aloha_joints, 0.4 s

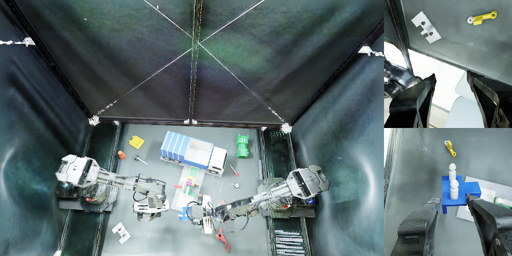R joints 19 -1 30 -41 20 52, -116 -14 161, -2 72 -69, 100 4 1, 32. L joints -8 5 15 -23 89 -107, -136 188 166, -34 36 -87, 13 -90 -42, 43. Camera -218 11 1257, 44 -2 -90, 3 -100 3
[-0.145, 0.082, 0.266, -0.403, 1.552, -1.865, 0.69, 0.336, -0.018, 0.521, -0.716, 0.352, 0.903, 0.51]

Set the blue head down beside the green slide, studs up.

[-0.145, 0.094, 0.268, -0.395, 1.550, -1.861, 0.70, 0.153, 0.012, 0.710, -0.296, -0.153, 0.614, 0.00]
